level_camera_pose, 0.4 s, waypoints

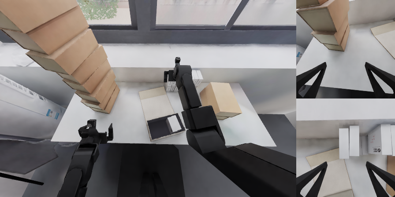R 169 475 426, 0 87 49, 100 1 -1, 100. L -251 502 126, -10 56 82, 99 16 2, 99. Base. Camera 650, 0 86 50, 100 0 0
R542619357500587549600501499100 L437625281490556582599516502099 B500500500

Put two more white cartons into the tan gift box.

R544618357500587549600501499100 L437625281490556582599515502099 B500500501
